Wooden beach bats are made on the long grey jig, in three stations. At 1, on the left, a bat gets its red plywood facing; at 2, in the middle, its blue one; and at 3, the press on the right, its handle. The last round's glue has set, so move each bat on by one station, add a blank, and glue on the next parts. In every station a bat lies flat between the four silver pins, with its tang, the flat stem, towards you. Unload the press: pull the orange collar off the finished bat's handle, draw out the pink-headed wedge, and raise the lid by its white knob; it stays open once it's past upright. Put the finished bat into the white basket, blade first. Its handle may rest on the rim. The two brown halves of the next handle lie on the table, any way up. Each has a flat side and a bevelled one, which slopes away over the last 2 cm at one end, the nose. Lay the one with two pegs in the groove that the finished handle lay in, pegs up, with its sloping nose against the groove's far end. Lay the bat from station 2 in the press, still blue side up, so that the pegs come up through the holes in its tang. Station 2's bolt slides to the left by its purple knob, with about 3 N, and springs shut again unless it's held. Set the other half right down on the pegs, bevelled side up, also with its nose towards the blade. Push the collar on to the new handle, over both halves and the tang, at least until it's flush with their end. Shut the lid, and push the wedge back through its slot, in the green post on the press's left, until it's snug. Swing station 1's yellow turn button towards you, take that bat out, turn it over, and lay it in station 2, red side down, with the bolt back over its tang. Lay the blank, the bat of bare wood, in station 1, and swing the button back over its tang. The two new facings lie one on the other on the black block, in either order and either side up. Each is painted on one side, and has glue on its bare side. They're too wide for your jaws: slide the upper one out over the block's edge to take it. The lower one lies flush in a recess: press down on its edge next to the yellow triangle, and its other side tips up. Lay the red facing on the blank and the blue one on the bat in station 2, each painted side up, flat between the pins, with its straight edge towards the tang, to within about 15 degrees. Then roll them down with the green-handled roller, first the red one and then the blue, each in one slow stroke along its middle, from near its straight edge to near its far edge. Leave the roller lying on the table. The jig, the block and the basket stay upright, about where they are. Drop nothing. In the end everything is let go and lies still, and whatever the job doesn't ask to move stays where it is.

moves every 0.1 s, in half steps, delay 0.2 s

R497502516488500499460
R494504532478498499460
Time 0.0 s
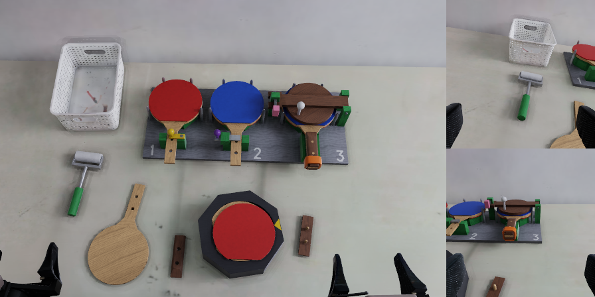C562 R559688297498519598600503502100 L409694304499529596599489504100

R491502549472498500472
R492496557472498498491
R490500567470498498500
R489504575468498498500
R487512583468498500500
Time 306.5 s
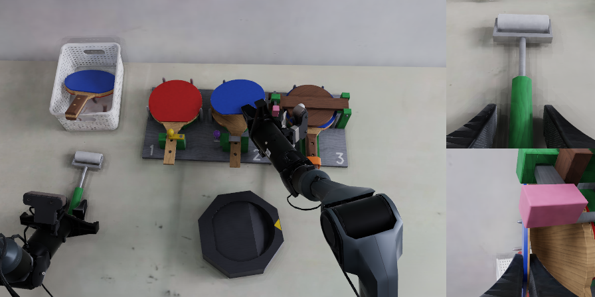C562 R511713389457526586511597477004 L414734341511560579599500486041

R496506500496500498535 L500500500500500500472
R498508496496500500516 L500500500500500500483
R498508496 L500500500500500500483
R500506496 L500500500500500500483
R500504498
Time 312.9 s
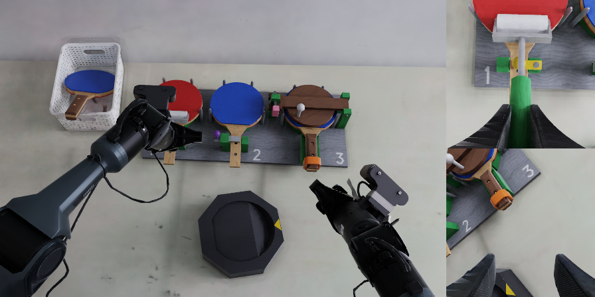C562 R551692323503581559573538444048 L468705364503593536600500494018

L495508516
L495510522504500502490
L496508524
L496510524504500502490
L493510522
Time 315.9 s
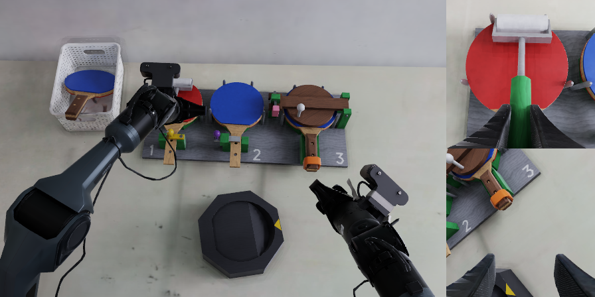C562 R551692323503581559573538444048 L470709386504586550600500494018

L498472498
L498478500
L496480502
L498480502
L498480502
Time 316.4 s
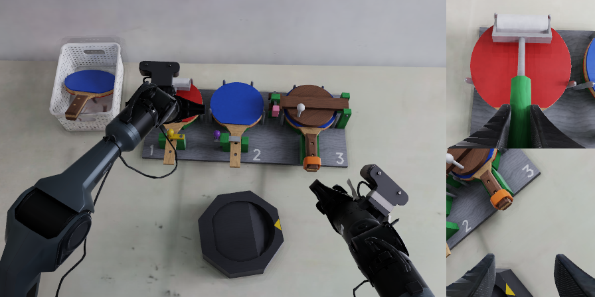C562 R551692323503581559573538444048 L469708385502587550600501495018

L498480502
L498482502
L500484502
L502490500
L500496500
hold
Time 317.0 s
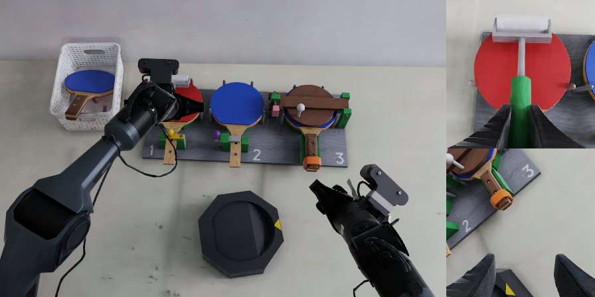C562 R551692323503581559573538444048 L468706386501586551600501495018

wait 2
L521490481
L542478463
L542478463
L553484460
L559490460500500498490
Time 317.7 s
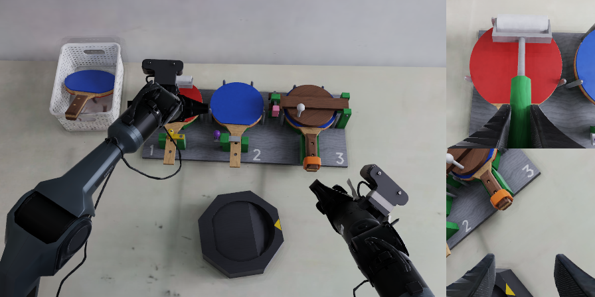C562 R551692323503581559573538444048 L472704383501586551600502495018

L565494456
L550496467
L550500465
L553504460500500498490
L561506454
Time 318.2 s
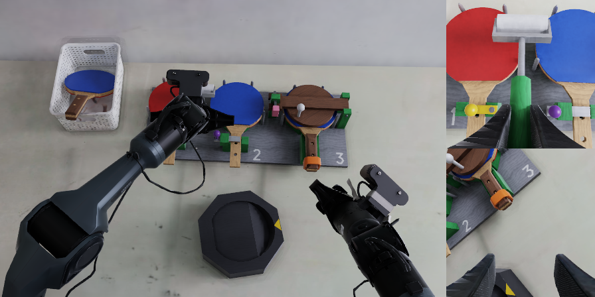C562 R551692323503581559573538444048 L485701374503586551600501494018

L548508465
L550514465
L546522467
L542526467
L536526470500498502490
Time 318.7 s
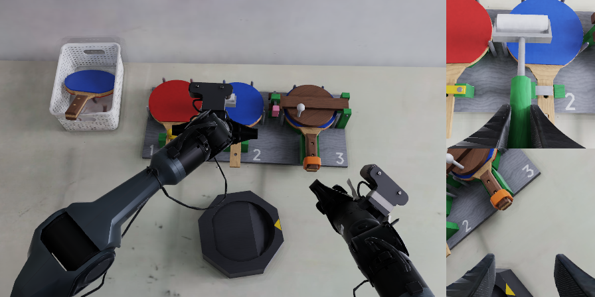C562 R551692323503581559573538444048 L496699367505585552600499493018

L527522478
L517524485
L511530491
L509534491500500504490
L508538493
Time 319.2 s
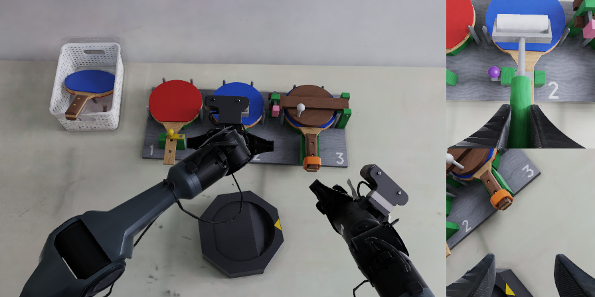C562 R551692323503581559573538444048 L503701361505585553600499494018

L508536493502500504490
L510536493
L510534493
L508532495
L504528496
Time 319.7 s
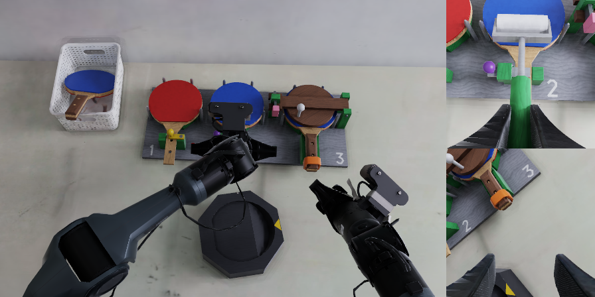C562 R551692323503581559573538444048 L504704360503584555600500495018

L500524498
L500522500
L500522500
L498520500
L498518500
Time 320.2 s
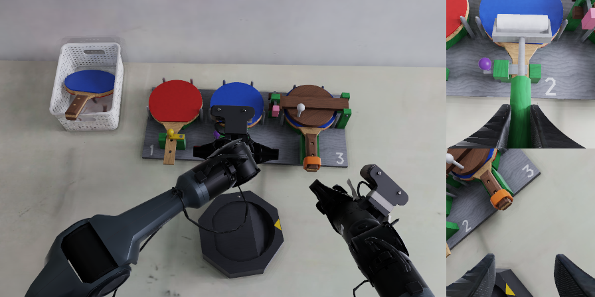C562 R551692323503581559573538444048 L505705359503584555600500495018

L500512500
L500506500
hold
hold
hold
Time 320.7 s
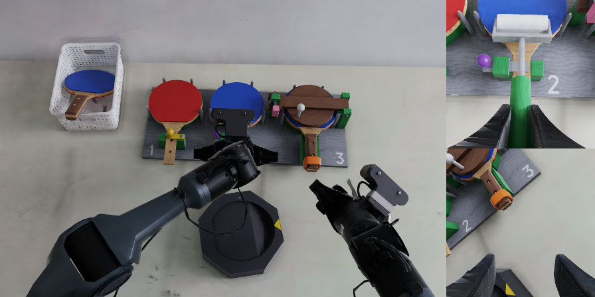C562 R551692323503581559573538444048 L505708359502584554600501494018

L500508500
L500518500
L500520500
L500518500
L500514500
L500510500
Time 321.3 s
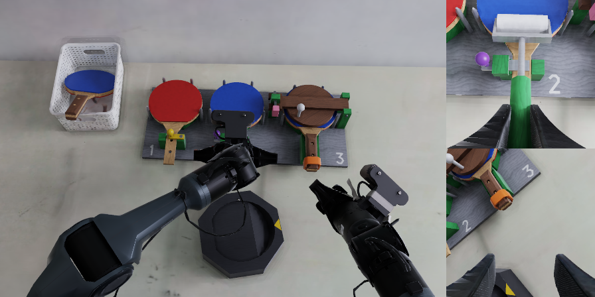C562 R551692323503581559573538444048 L505710359503584554600501494018

L498510506
L499510514500498500490
L499510520
L501510522502500500490
L497512522502500500490
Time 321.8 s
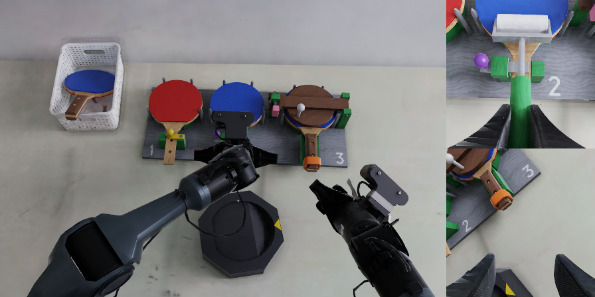C562 R551692323503581559573538444048 L505711360503583555600500494018

L498512524504500502490
L498510526
L498510526504498502490
L496510526
L496510526504498500490
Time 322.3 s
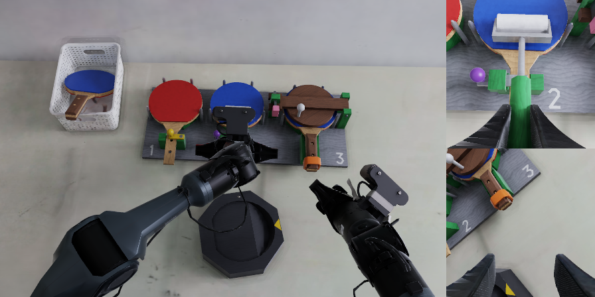C562 R551692323503581559573538444048 L505711364503581558600501494018

L496510526
L496510526
L496510526502500500490
L496510526
L496510526502500502490
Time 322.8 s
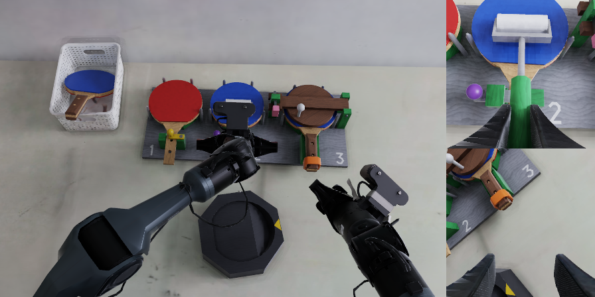C562 R551692323503581559573538444048 L506712369503579561600500495018

L496510526
L494510524502498502490
L494510524502500502490
L494512524
L494510526502498502490
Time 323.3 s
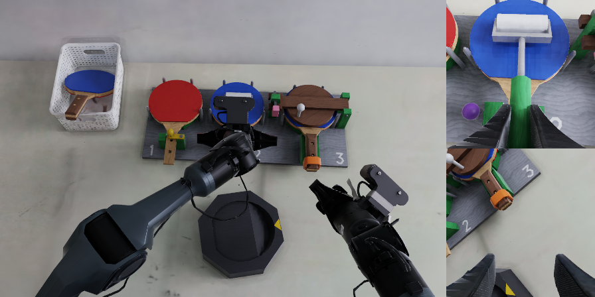C562 R551692323503581559573538444048 L506713373504578563600500495018

L494510526
L494510524502498502490
L491512523
L491512523502500502490
L492512525
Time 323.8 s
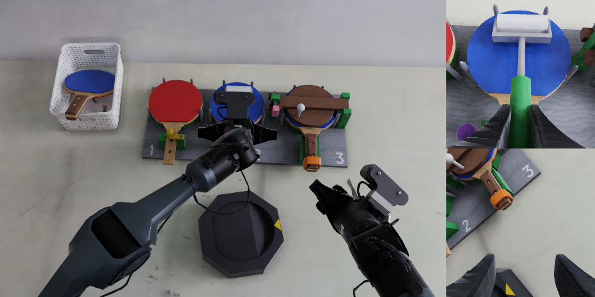C562 R551692323503581559573538444048 L506714378504576565600500495018

L492512525502498502490
L491508521
L493506515
L493502509
L494498504
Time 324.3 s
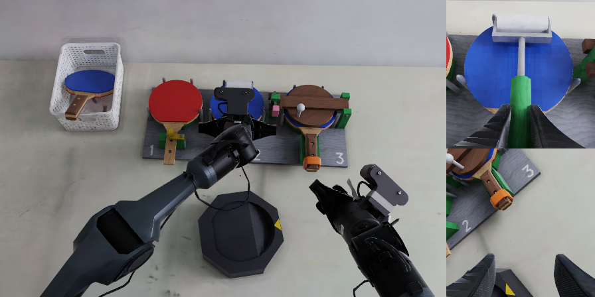C562 R551692323503581559573538444048 L506715382504574567600500495018

L498484498500500502490
L501468492
L501472492
L498474496
L500476498
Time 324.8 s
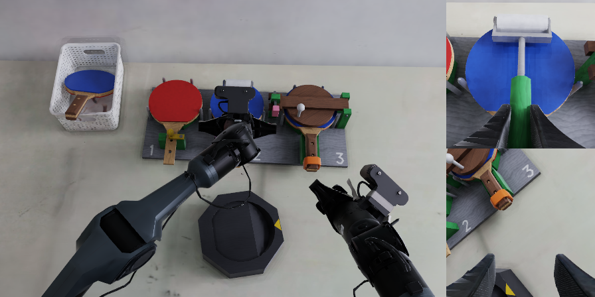C562 R551692323503581559573538444048 L506714383502574567600501495018

L502478498
L502478498
L502480498
L502482498
L502486498
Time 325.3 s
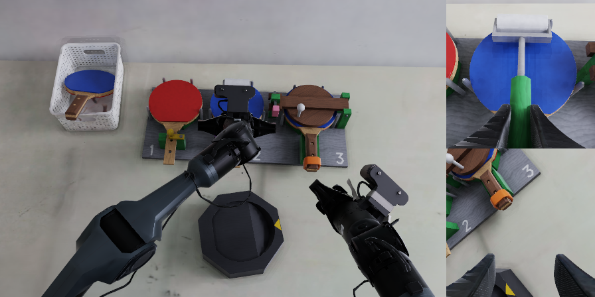C562 R551692323503581559573538444048 L506713382501574567600502496018

L500494500
hold
hold
hold
L490476497502504500490
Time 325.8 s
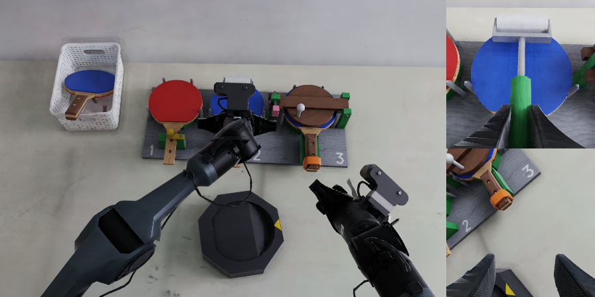C562 R551692323503581559573538444048 L506711382502574567600501495018

L482452493504510498490
L465438492506518496490
L458436495510524493490
L438456498510524495490
L428474497508524495490
L421494489508524497490
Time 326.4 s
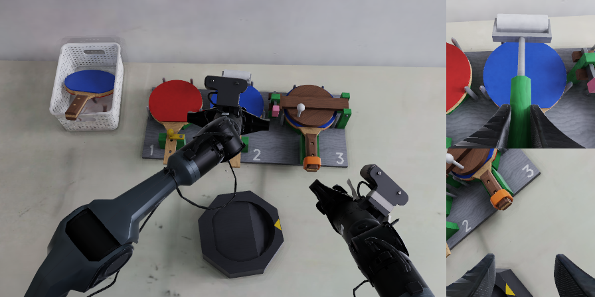C562 R551692323503581559573538444048 L501700379510572568599500485018

L419506483508526497490
L443508488506518498490
L447510481508518497490
L442512470508520495490
L450512471508518495490
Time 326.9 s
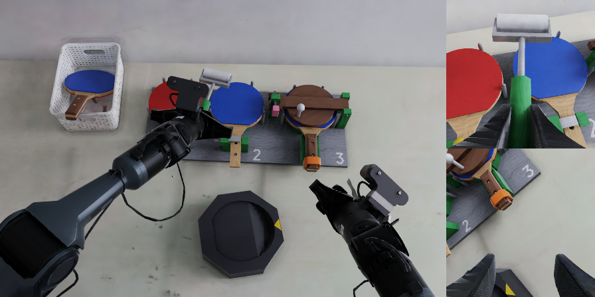C562 R551692323503581559573538444048 L486698376521569569596499471018

L449508463510520495490
L451504451510520495490
L457504451510520495490
L458504445512520495490
L460506437512522493490
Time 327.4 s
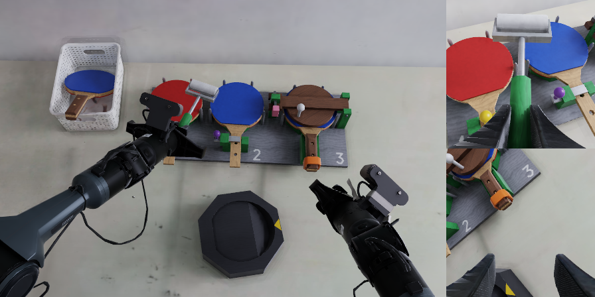C562 R551692323503581559573538444048 L476699368532565569591498459018

L461506430512522493490
L465512428510522495490
L465516426510522495490
L465520422510522495490
L476516445508516495490
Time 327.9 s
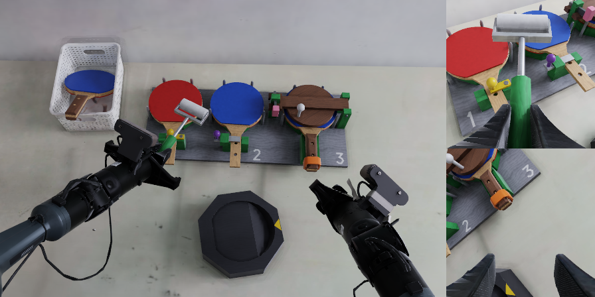C562 R551692323503581559573538444048 L467700354543560567585498447018

L478522447506514498490
L474530444504516498490
L467540430504518498490
L476532447502512498490
L477538451502512500490
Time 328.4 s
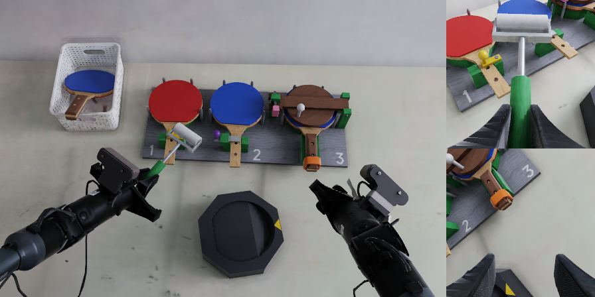C562 R551692323503581559573538444048 L462703343551556565579500439018

L473546454500512502490
L464556446498512502490
L475546456498510502490
L475554458496510502490
L473562458494508502490
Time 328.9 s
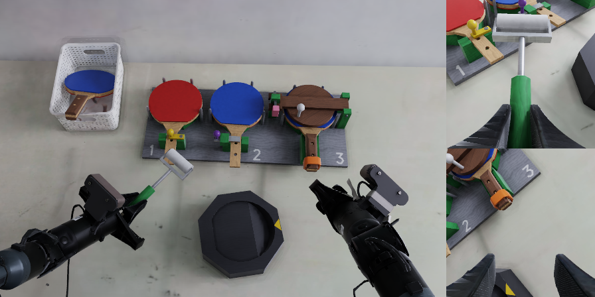C562 R551692323503581559573538444048 L456710333556556561573502432018

L475558460494508502490
L482554467494506500490
L488550477496504498490
L495548482496504496490
L495544488
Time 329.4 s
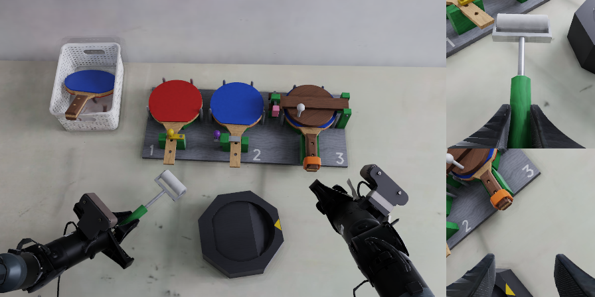C562 R551692323503581559573538444048 L451721325557559557569503427018

L495528492
L495526492496498496490
L495526492494498496490
L495528492494498496490
L497522492496496498490
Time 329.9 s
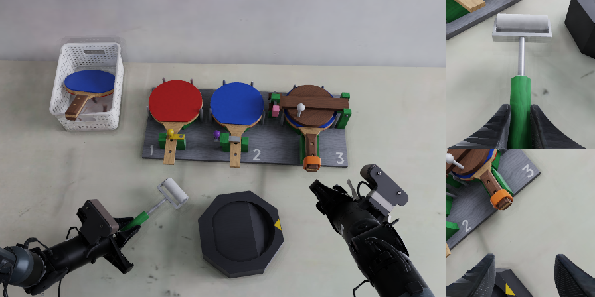C562 R551692323503581559573538444048 L451727324559559555566502425018

L498520494
L498520496496498496490
L497524492
L499522492
L500514494
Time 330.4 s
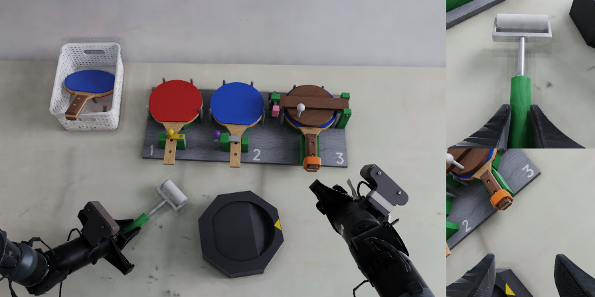C562 R551692323503581559573538444048 L450730325559560555567502426018

L500508496
L500506496
L500506496
L500504496
L500504496
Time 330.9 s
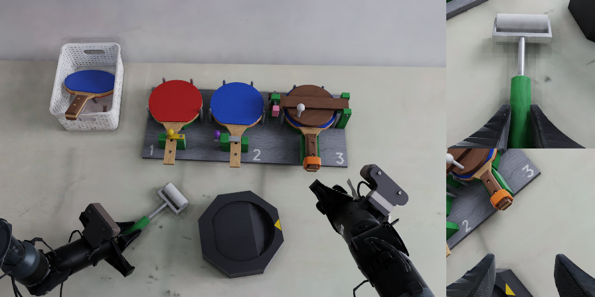C562 R551692323503581559573538444048 L450732324559560553566501425018

L500504496
L500504496
L498502496
L498502496
hold
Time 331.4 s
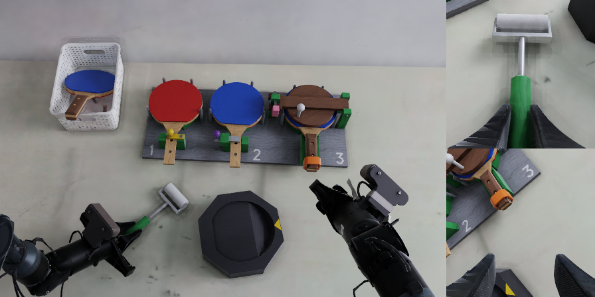C562 R551692323503581559573538444048 L451733324560560553567500425018

hold
hold
L500500498500500500529
L500500500500500500529
L500500500500500500523
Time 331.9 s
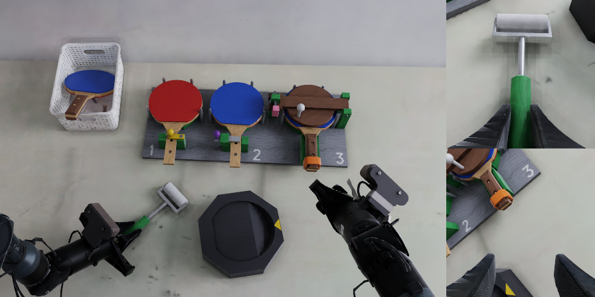C562 R551692323503581559573538444048 L450733324560559554567500426018

L500502498500500502505
hold
hold
hold
L500474498500496502500
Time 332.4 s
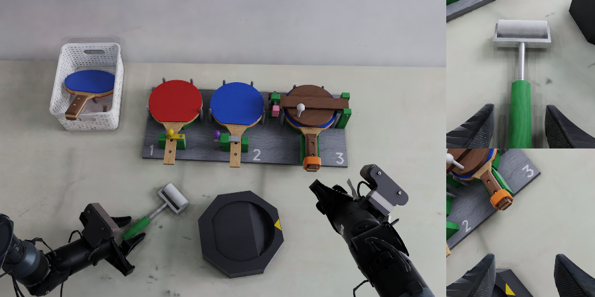C562 R551692323503581559573538444048 L450732324560559554567500426045

L502446498502494504500
L500424498504490504500
L498418498504488504500
L498414498504486502500
L498410500506484502500
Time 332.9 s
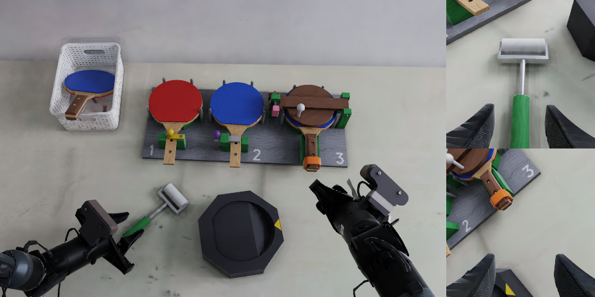C562 R551692323503581559573538444048 L450723324557558558569504427045

L498438500504488500500
L500466504502494500500
L502486506
L504488506
L505488508
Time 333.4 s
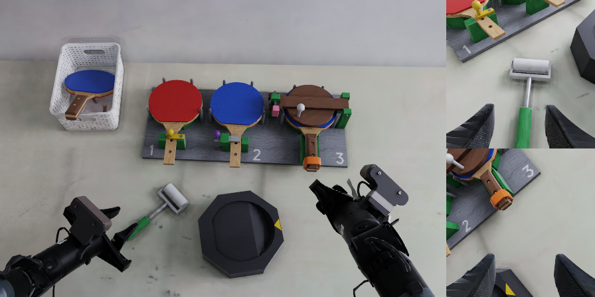C562 R551692323503581559573538444048 L449712323552558563574506434045

L505486508
L504490506
L502494504
hold
hold
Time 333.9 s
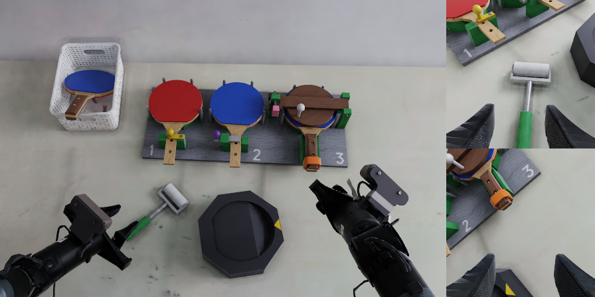C562 R551692323503581559573538444048 L450711324552557564574507433045

hold
hold
hold
hold
hold
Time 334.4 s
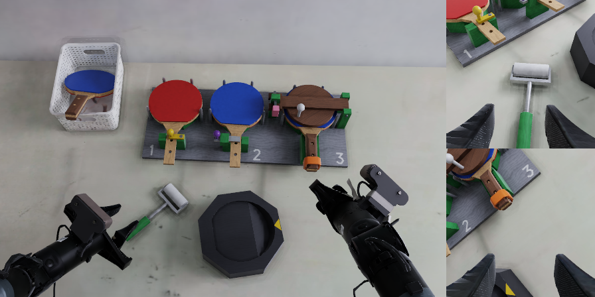C562 R551692323503581559573538444048 L450711324552557564574507433045

hold
hold
hold
hold
hold
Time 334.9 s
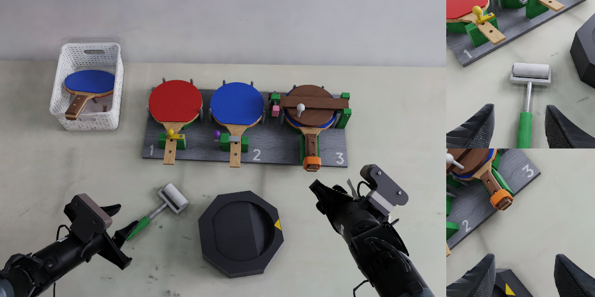C562 R551692323503581559573538444048 L450711324552557564574507433045

hold
hold
hold
hold
hold
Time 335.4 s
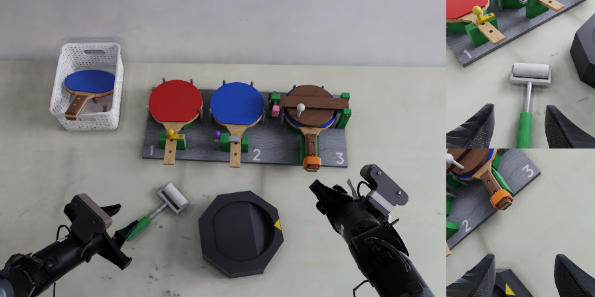C562 R551692323503581559573538444048 L450711324552557564574507433045

done
